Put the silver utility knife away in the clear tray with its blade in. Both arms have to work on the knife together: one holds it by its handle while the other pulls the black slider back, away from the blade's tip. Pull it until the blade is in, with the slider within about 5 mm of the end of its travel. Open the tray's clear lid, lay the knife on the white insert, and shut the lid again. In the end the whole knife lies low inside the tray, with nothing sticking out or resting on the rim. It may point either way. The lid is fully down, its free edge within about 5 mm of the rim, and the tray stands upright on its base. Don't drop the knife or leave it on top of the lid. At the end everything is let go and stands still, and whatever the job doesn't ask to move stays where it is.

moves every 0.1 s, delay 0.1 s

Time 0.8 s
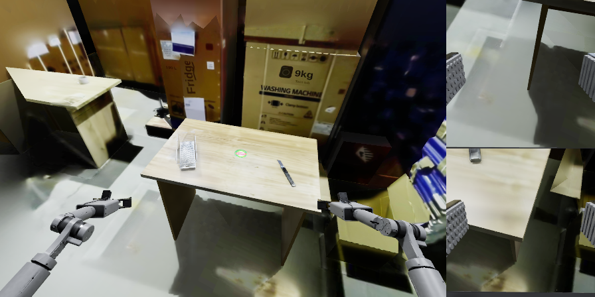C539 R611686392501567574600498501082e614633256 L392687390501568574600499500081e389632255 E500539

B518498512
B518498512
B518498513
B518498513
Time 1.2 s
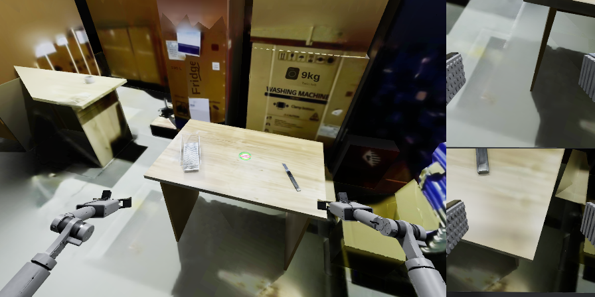C540 R611686391502567574600498500082e612632255 L392686392502568574600499499081e387632257 E500539

B517499513
B517499513
B517499513
B518499513
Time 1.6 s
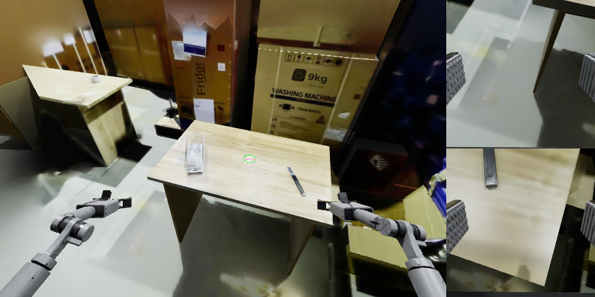C540 R608687390502567574600498499082e609633255 L389688392502568574600499499081e384633257 E500539

B518499513
B518499512
B518499512
B518499512
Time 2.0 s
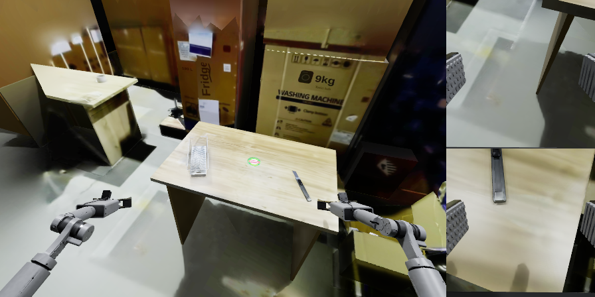C539 R612687390502567574600498500082e613633254 L393687391502568574600499499081e388632256 E500539

B517499513
B517499513
B517500513
B518500513
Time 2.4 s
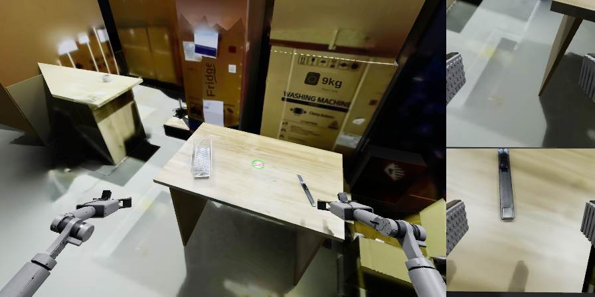C540 R608685388502567574600498499082e607632253 L389686392503568574600499498081e383631257 E500539

B518500513
B518500513
B518499513
B518499512
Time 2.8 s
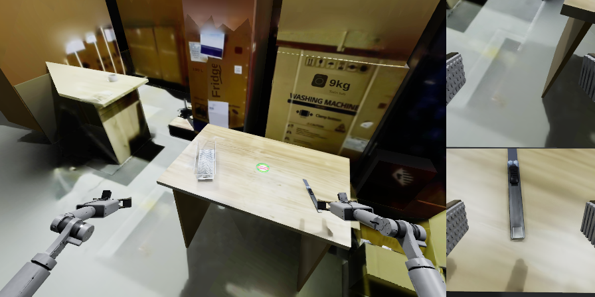C540 R610687392501567574600498501082e612634256 L391688391501568574600499500081e387633256 E500539

B518499513
B518500513
B517500513
B517500513
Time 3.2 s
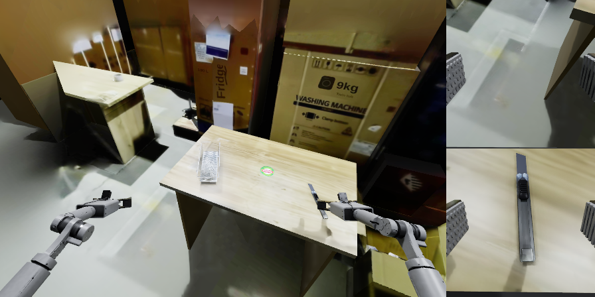C539 R609686391502567574600498499082e609632255 L389686393502568574600499498081e384632258 E500539

B517499513
B518499512
B518499512
B518500513
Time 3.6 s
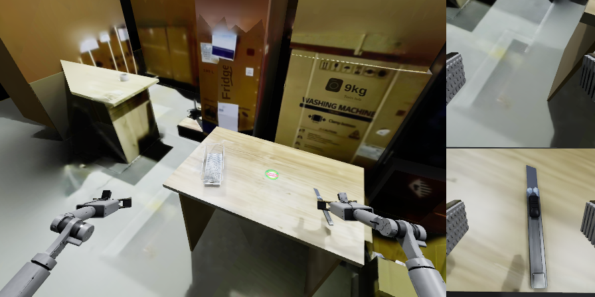C540 R614685390502567574600498500082e615631255 L395686391502568574600499499081e390631256 E500539

B518500513
B518500513
B518499513
B518499513
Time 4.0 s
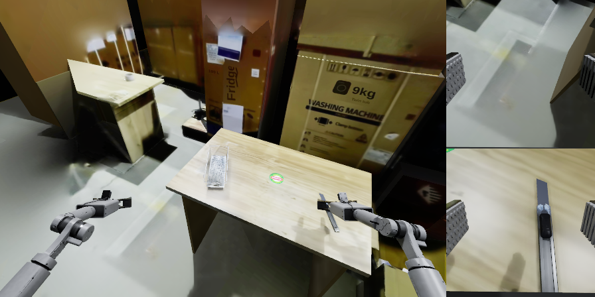C540 R613687390501567574600498500082e614633254 L393687390502568574600499499081e389632255 E500539

B518499512
B518500512
B518500513
B518500513
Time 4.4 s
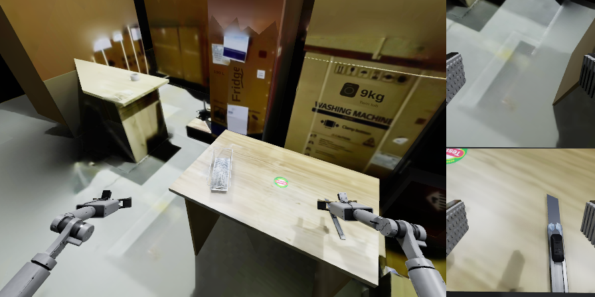C540 R610688388501567574600498500082e612634253 L391688388501568574600499500081e388633253 E500539

B513500509
B508500505
hold
hold
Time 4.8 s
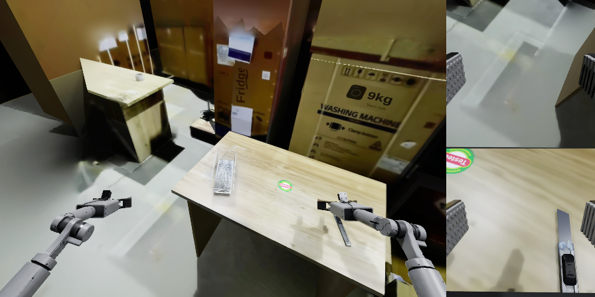C539 R612685390501567574600498500082e613632254 L393686391502568574600499499081e388631256 E500539

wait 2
R502502500499500500500e500500502
R508508498496500498500e498500507
R514514495491501497500e496500513
R519517493487502496500e495500520
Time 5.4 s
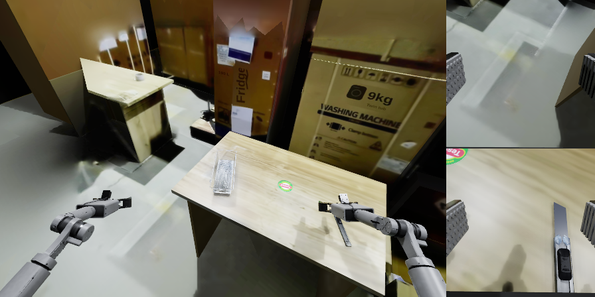C539 R616690387504572569600496499082e612632257 L393686391502568574600499499081e388631256 E500539

R523518489485502496500e494499524
R524518484483503497500e493498526
R522516478480503498500e492497530
R517513474479503500500e491496531
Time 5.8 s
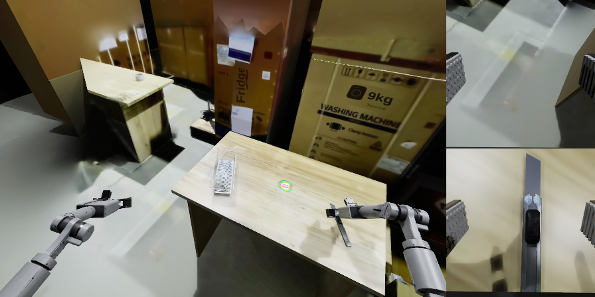C539 R626698379510589546599490498082e610631268 L393686391502568574600499499081e388631256 E500539

R512508470480504502500e490495530
R505504468481504504500e490494528
R499500469481504505500e491493528
R494496471483503506500e492493525
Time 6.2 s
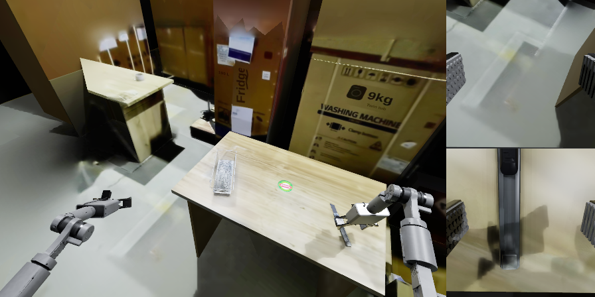C539 R629701363507599515600494494082e606629279 L393686391502568574600499499081e388631256 E500539

R491493477487502506500e493494519
R492494483491502505500e495495514
R495496491495501503500e497497508
R498498497e499499503
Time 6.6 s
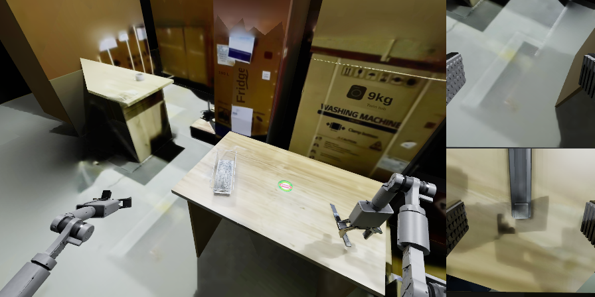C539 R626699355500600500600500492082e604627286 L393686391502568574600499499081e388631256 E500539

hold
hold
hold
hold
R500502501500500500460
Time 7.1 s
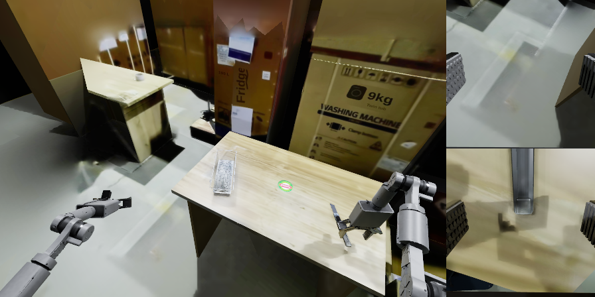C539 R626698355500600500600500492082e604626287 L393686391502568574600499499081e388631256 E500539

R500504501500499500460
R500504501500499500469
R500504501500500500489
R500503501500500500506
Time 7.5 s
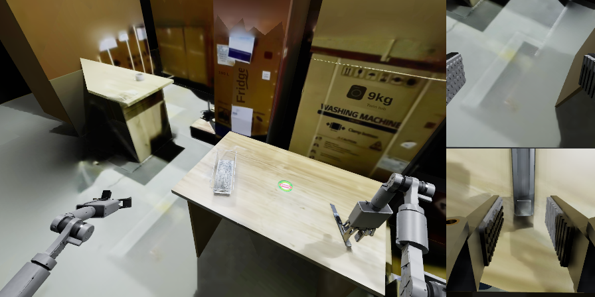C539 R626700355500600499600500493036e604626287 L393686391502568574600499499081e388631256 E500539

R500503501e508500499
R501504501e509500498
R502504501500499500500
R501504501
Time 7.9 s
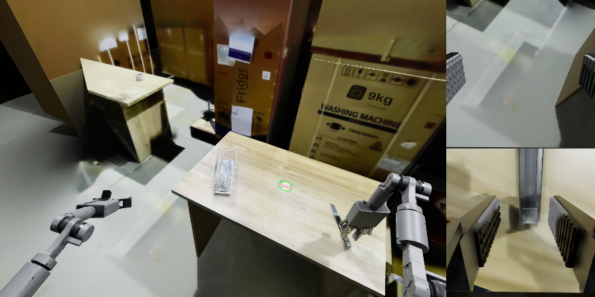C539 R625701357499600500600501494039e605626287 L393686391502568574600499499081e388631256 E500539

R500503500
R500503500
R500504501500499500500
R500504501
